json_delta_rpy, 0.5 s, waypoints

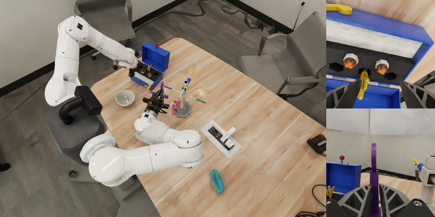R 423 67 261, 85 53 -2, 53 -85 4, 10. L 480 387 129, 42 27 -87, -55 84 0, 49. Camera 44 -447 1146, 31 41 -86, 79 -61 0

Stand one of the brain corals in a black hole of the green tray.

{"right": {"position": {"x": 0.4, "y": 4.3, "z": -5.7}, "grip": 0.03}, "left": {"position": {"x": 0.0, "y": -0.1, "z": 0.0}, "rotation": {"roll": -0.1, "pitch": 0.0, "yaw": 0.1}, "grip": 0.61}}
